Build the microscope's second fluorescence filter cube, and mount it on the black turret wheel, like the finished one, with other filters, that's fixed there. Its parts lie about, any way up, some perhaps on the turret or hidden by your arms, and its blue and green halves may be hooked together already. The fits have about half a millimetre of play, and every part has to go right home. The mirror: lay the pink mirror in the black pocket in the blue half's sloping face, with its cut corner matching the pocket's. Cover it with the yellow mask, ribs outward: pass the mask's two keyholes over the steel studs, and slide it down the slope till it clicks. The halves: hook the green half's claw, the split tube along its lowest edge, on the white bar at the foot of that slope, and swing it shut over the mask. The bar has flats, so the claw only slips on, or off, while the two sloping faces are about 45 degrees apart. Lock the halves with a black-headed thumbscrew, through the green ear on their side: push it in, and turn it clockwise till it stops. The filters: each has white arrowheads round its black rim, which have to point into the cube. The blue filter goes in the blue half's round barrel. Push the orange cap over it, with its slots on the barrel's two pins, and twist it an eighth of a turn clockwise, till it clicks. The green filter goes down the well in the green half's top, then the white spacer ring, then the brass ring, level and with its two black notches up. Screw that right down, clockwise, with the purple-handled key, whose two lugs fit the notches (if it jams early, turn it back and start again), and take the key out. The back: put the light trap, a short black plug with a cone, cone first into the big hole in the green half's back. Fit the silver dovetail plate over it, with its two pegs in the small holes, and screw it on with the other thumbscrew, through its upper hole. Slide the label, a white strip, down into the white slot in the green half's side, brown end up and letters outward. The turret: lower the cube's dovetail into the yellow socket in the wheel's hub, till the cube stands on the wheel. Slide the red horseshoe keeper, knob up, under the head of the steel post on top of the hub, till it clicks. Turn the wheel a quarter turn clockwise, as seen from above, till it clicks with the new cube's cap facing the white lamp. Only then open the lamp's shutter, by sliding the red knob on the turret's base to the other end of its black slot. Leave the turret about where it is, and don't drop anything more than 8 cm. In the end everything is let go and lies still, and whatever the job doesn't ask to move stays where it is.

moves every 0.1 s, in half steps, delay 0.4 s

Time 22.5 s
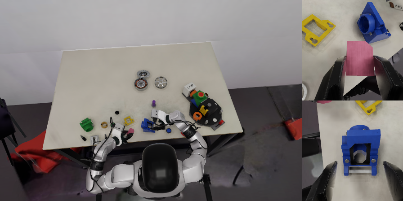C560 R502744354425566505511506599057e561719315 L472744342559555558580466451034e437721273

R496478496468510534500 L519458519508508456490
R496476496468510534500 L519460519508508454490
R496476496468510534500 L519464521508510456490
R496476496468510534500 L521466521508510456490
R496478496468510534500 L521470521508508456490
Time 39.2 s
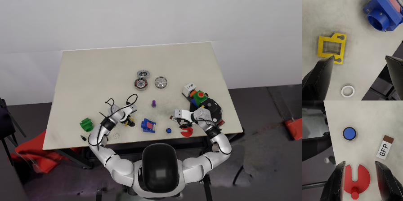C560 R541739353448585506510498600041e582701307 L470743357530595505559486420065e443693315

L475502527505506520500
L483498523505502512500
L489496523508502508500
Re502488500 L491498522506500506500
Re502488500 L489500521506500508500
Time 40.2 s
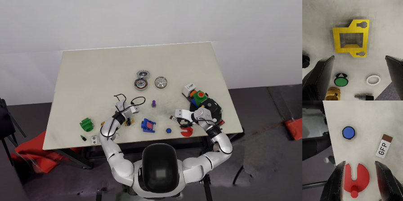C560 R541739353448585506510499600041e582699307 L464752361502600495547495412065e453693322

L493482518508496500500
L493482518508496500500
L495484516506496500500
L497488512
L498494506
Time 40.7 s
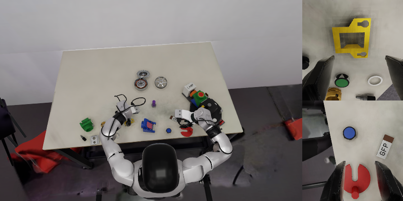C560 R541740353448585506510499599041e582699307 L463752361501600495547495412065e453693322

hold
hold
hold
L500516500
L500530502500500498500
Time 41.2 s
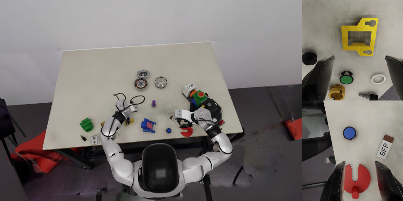C560 R541740353448585506510499599041e582699307 L462750363500600498549498413065e453693322

L498534502
L496530502
L498528500
L498526500
L498522500
L496518498
L498518498
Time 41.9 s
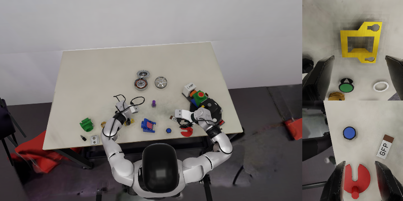C560 R541740353448585506510499599041e582699307 L463756364502600498548498413065e454696322

L498520498
L498520498
L496516498
L496510498
L498506498500500500471
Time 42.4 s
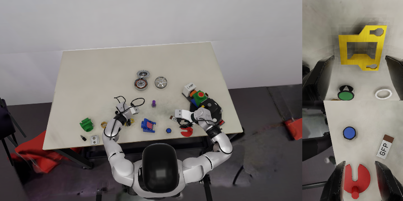C560 R541740353448585506510499599041e582699307 L463759364502600499548498412065e455698322

L498506496500500500471
L498506496498500500482
L496504496498500500487
L498504496498500500487
L498504496498500500487
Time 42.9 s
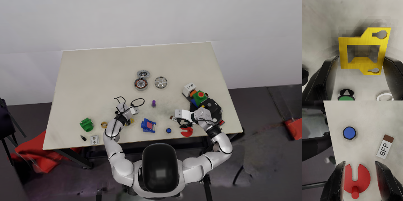C560 R541740353448585506510499599041e582699307 L463760364502600499549498413050e456699323

L498504496
L498504496
L498504496
L498504496
L498504496
L498504496
L500504496
L498504496
L498504496
L498504496
L498504496
L500504496
L498504496
R482492497491502510500 L498498496
R464484494483502521500 L500492496
R451478489474504531500 L498484496
R449474487472504535500 L500478498
R449472487472504535500 L508454500508504492490
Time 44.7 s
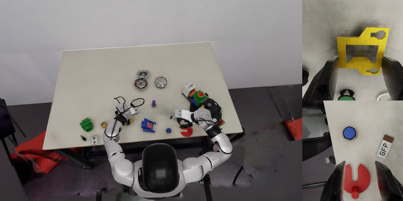C560 R541739353447585506510499599041e581700307 L462760364502600499548498412050e455699322

R451470489472504535500 L514436503517508487490
R452472491472504535500 L526426499527514477490
R454474492470502534500 L544426496534518470490
R456476492470502534500 L550428495536520466490
R458478492472502535500e485506513 L554432495536522466490
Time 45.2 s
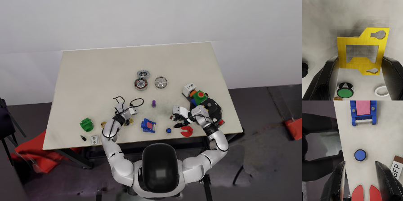C560 R531735351431572494511518598041e579702310 L461757363502600500548499412050e452697321

R462480492472502535500e485506513 L554436497538522466490
R462484492472500535500 L554438497540522466490
R462486494470498536500 L552438497540520466490
R462486494470498534500 L552438497540520466490
R460490494470498534500 L550442497542520466490
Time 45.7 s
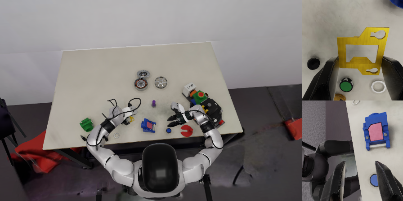C560 R521730349414548482505542590041e574705314 L466744360524595521539511409050e438693310

R456490492472498535500 L548444497542520466490
R453492489476500529500 L546446497542520466490
R451494489483500521500 L546448499542520466490
R466496492491500512500 L544452496542520466490
R482496493496498506500 L542454496544520466490
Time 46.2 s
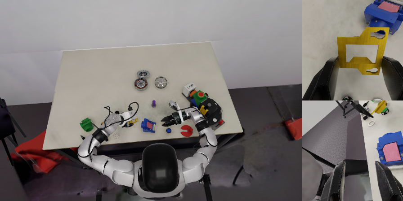C560 R512728348405520475491561579041e569709317 L474737357547579539532526409050e431695300

R494496496e504490502 L540458494544520468490
R494496494e504490502 L538460496544520468490
R494498494 L538466494544518468490
R494500494 L536472492542518468490
L537480490542518470490
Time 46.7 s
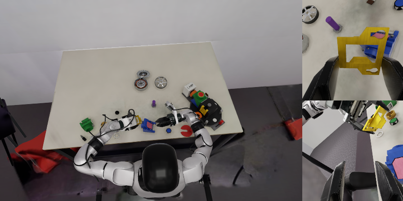C560 R507727348404510475487565575041e566713317 L483732355569554549529541414050e429699292

L535486488542518470490
L535494484540516472490
L533498482537516474490
L521496487527512481490
L519496489523510483490
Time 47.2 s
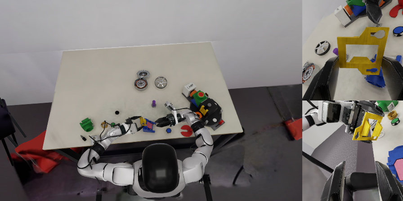C560 R506727347404509474486565575041e566712317 L491729353584522550530558424050e431708290

L517494489521510483490
L521492489521510481490
L510492493517506487490
L508488494515506489490
Re504490502 L508484494517506487490
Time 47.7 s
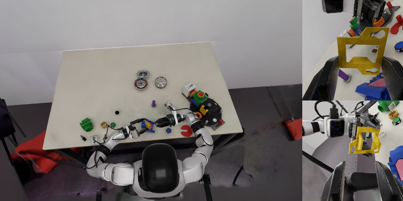C560 R506727347404509474486565574041e566712317 L497730350590499544533567433050e437719291

Re504488502 L512482495519508485490
L512484493519506485490
L508484494515506489490
L502488496508502492490
L498488500506500494490
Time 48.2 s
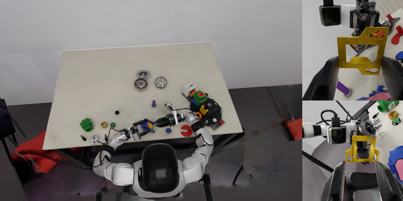C560 R506727347404509474486565575041e567711318 L500730348591488539535570438050e442723293

L498488500504500496490
L500490500
L498490500
L500490500
L500492500
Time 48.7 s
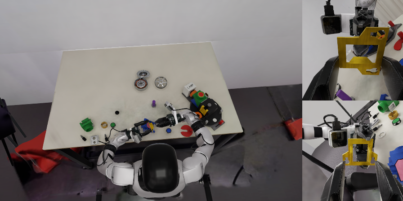C560 R506727347404509474486565574041e567710318 L502729347592481535537573442050e445725295

L500494500
hold
hold
hold
hold
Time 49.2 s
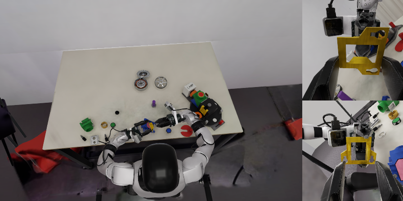C560 R506727347404509474486565574041e567710318 L502728347592480535538573443050e445725295

R490498497
R482498493
R479498489500498502500
R479498489
R484498491
R486498493
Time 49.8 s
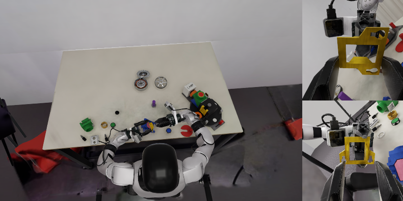C560 R505727347404510474487565575041e567710318 L502728347592480535538573443050e445725295

R484500493
R482500493
R486500493
R492500494
R496500496
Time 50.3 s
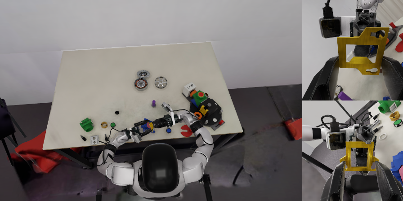C560 R502727346404510474486565575041e566711318 L502728347592480535538573443050e445725295

R498500496498500502477
R498500496498500502477
R498500498500500502487
R498498498500500502488
R498498498500500502488
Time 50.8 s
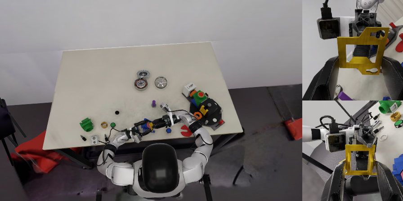C560 R500727345404509474486565575031e566711318 L502728347591480535538573443050e445725295

hold
hold
hold
hold
hold
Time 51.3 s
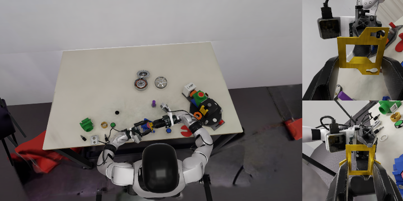C560 R500727345404509474486565575031e566712318 L502728347592480535538573443050e445725295

L500500502500500498514
L500500502500500498511
L500502500500500500508
R504504502
R504504502
R502504502
R502502502
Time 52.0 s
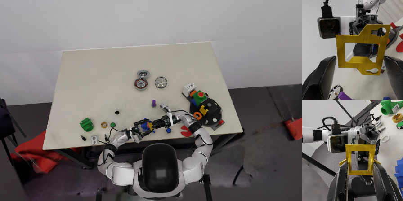C560 R500726344404507473484565575031e566712318 L502728347591479535538573443060e445725295

R502502502
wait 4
L492502498
L486502495
R500500502 L476504491
L470506490
L456498492498494496500
L446492493498490494500
R500512504512500493490 L443476519497478490500
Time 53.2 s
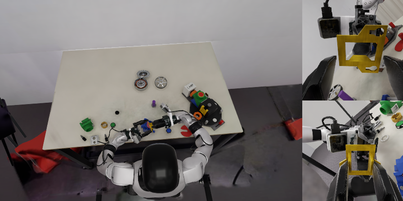C560 R500727345404508474485565575031e566712318 L500729346592480535537573443060e444725294

R501524512525502483490 L448462543497470482500
R501522510523502485490 L464470542497476486500
R503522512527504483490 L467472546495474484500
R507524514531506482490 L463470554495468484500
R509528519537506476490 L452462564493462480500
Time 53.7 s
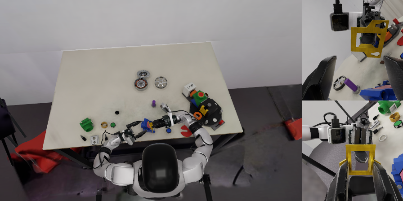C560 R500728345404511475487562577031e566712318 L491728346588478542544571445060e441724292

R509530517537506476490 L448464565493460478500
R507530516535506476490 L441466563493462478500
R507524516535506478490 L439468559491462477500
R505518510525504483490 L454476542493474484500
R505518510527506483490 L458476536495478486500
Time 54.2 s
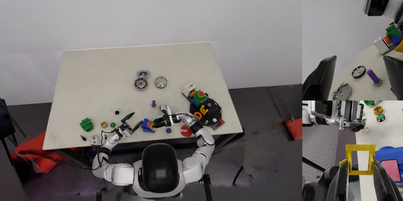C560 R502734349407533484499542591031e568710317 L481720359571470564566561456060e440723290

R505522512529506482490 L460480534497480488500
R505518510523504485490 L471480526499486490500
R501522512525504483490 L483486513500492494500
R499526514527506483490 L494492506
R499524512523504485490 L498492502
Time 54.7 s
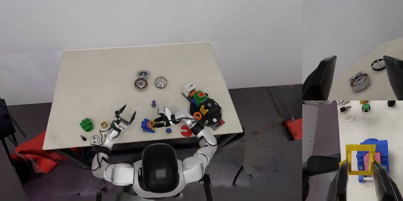C560 R503738352412548497507520598031e570709316 L471716368552466579580550469060e440722290

R496520508515502491490 L498496502
R494518506508502494490 L498496502
R490516503506502496490 L498496502
R490516503504502496490
R490516503504502496490
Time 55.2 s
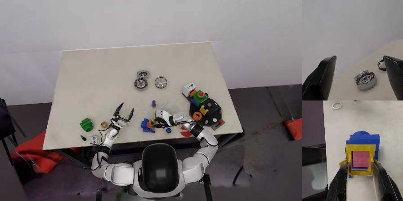C560 R503742354418557507510503599031e570710316 L469715370548465580583548471060e440722291

R492516504
R496512504
R500508502
R500504502
hold
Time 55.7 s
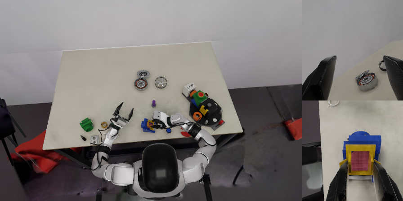C560 R500745354419558509511500599031e569711316 L469715370548465580583548472060e440722291

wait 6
R498504502502500500490
R494508502
R490510503
R494510502
R498506500
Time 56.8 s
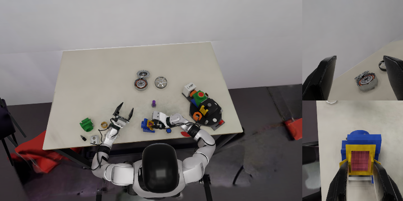C560 R500746355419558510511499599031e568712316 L469715370548465580583548471060e440722291

hold
hold
hold
R498502500500500498490
R496504500
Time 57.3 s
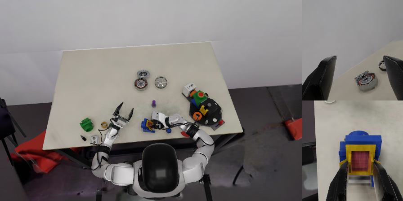C560 R499748355419558510512498599031e567713317 L469715370548465580583548471060e440722291

R496504500
R496502502
R498502502
R498502500
hold
R498500502
hold
R498502502
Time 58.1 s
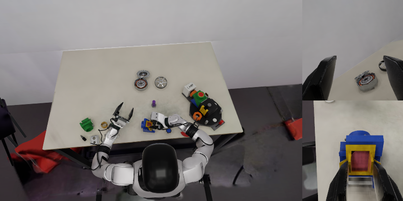C560 R498748355420558510512498599031e566713317 L469715370548465580583548471060e440722291

hold
hold
hold
hold
R498502500502498498490
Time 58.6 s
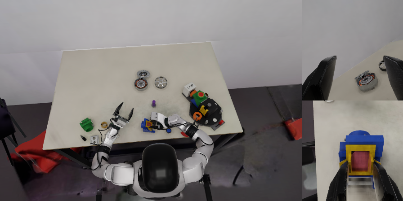C560 R498749355420559510512498599031e566713317 L469715370548465580583548471060e440722291

R496504500
R500508500
R504510500
R508512498
R510514497
R510514497
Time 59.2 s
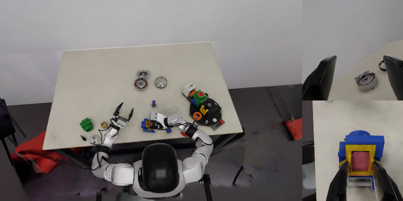C560 R497749355420559510511497599031e566713317 L469715370548465580583548471060e440722291

R510514499
R510514499
R510514499496502496490
R508514496496502496490
R508514498496504496490
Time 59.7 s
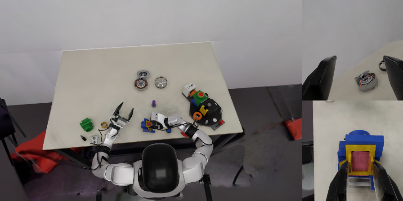C560 R497749355419558510510496599031e566713317 L469715370548465580583548471060e440722291

R508514498496504496490
R508512498
R508512498
R506512498
R508512498
R508512498
R508512498
R506512498
R506512498
R508512498
R508512498
R508512496496502496490
R510514497496504496490
R510514497496504496490
R510514497496504496490
R510514497494502496490
R510514497494502496490
R510514497494502496490
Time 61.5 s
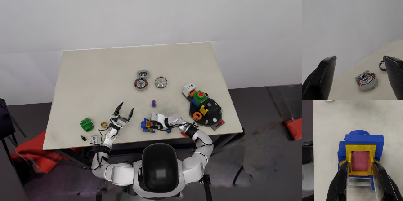C560 R497749355419557511510496599031e566713316 L469715370548465580583548471060e440722291

R510514499496504496490
R504508498
R504506500
R504506500
R504506500
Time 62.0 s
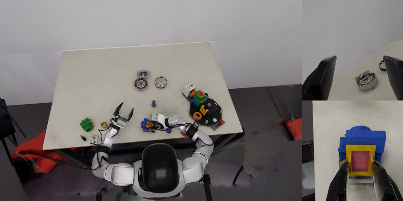C560 R498750355419558510511497599031e566714316 L469715370548465580583548471060e440722291

R504506498
R504506498
R504506500
R504506500
R504506500
R502506498
R502506498
R502506498498500498514
R502506500498500498509
R500500500500500500505
R498500496
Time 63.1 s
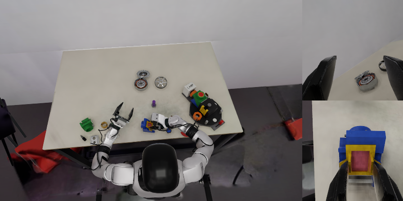C560 R498750355419558511511496599031e567714316 L469715370548465580583548471060e440722291

R498498496
R498498496
hold
hold
hold
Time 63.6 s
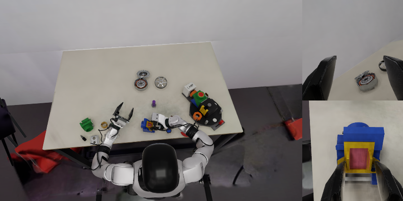C560 R499751356421559513513496599040e567714316 L469715370548465580583548471060e440722291

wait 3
R504494500 L486506493497502516500
R510490499 L475512489492506532500
R518484499 L463516484490508542500
R520472503 L463516482490508542500
R526454501508500506500 L459516482490506542500
R534442500512502509500 L455518482490506542500
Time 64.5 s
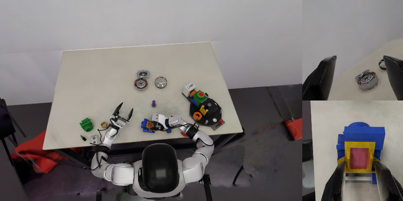C560 R500752355421561511512498599039e567713316 L468715370551468580580552470060e439721291

R545452484526504509500 L455518482492506540500
R548464473538506510500 L455516482492504538500
R531468478538504510500 L465512486494502530500
R527466479542504510500 L467512486492504532500
R535474476545506510500 L465516486492504534500
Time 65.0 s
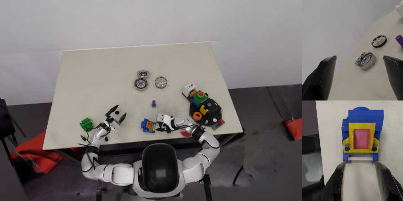C560 R510749351423562513514497599039e575710310 L460719366563495577555573460060e432712288

R533478478540506508500 L467512488494502530500
R523470483540502510500 L465512486494504532500
R527470485538504510500 L461512486492504538500
R523476491528502508500 L453512483490506545500
R502472502520500507500 L453516481490506545500
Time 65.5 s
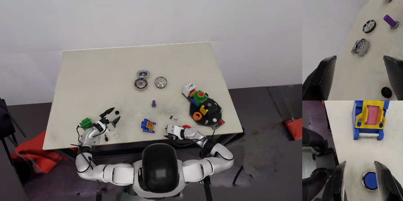C560 R522749342423557530520476595039e585706296 L453722362565514575535582454060e429706287

R493476510512500507500 L453516481490506545500
R498484508508500504500 L455518482490504545500
R498486508506500504500 L455516484490504545500
R498486508506500502500 L455518482490504545500
R498490506 L455516482490504545500
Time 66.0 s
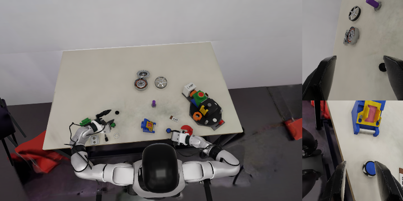C560 R525747339422550538522465591039e588703289 L446725359562537569507585448060e428700287

R498492504 L451516481487504547500
R500496502 L453514483489504547500
L455514484489506547500
L453516481489504547500
L453512483490504545500
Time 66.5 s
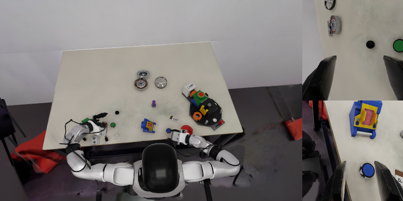C560 R525746339422548539523463590039e588702289 L438728355549560562477578443060e427695287

L451510481489504547500
L453510481489504547500
L451510481491506548500
L451510483492506546500
L451510483492504546500
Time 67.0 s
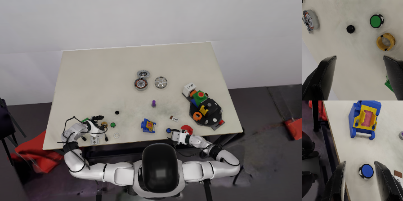C560 R525745340421548539522463590039e588702289 L430731351530578554449562440060e427690286

L451508483491504548500
L449508483491504548500
L449510485491504548500
L449514487492504546500
L453516489492502542500
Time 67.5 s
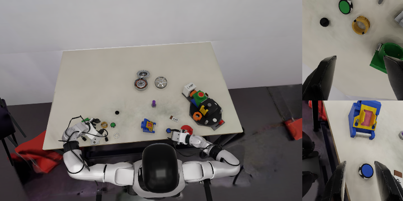C560 R525746340422548540523463590039e588702289 L422734348506588547429537440060e427687285

L456514492494502536500
L466516496495500526500
L472514498497500518500
L476514501497498514500
L476510501497498514500
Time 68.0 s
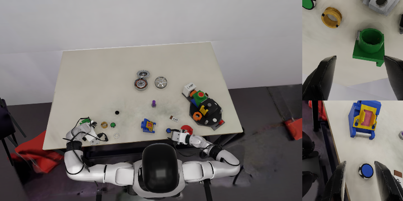C560 R525746340422548540523463590039e588702289 L415738346482589543419511443060e427686284

L478512501497498514500
L476510501497498514500
L478504499499496510500
L482500499500496506500
L482496497502496504500
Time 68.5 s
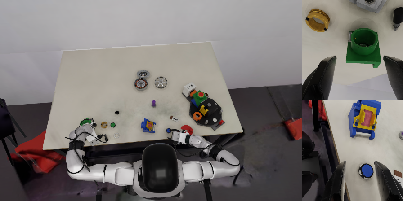C560 R525746340422548540523463590039e588702289 L413741346475588541417502445060e427688285

L484496495
L486496495
L486494497
L490496499
L492498500
